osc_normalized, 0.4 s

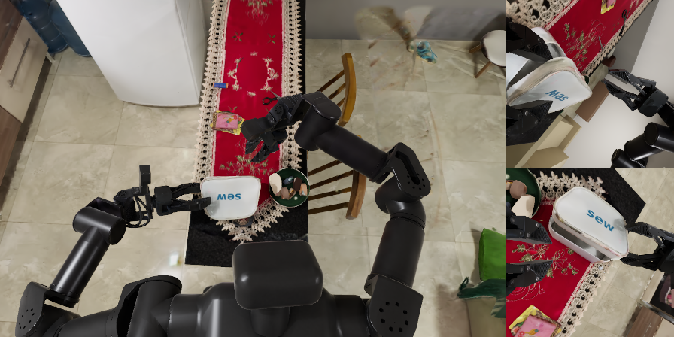R 475 29 132, -16 40 -90, 86 51 7, 26. L 356 175 85, 24 -93 -26, -79 -35 50, 61. Camera 33 41 1104, 38 -1 -93, 1 -100 2

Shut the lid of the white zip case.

[-0.047, -0.275, 0.018, 0.005, 0.041, -0.111, 0.29, 0.014, 0.123, -0.024, -0.015, 0.065, 0.024, -0.17]
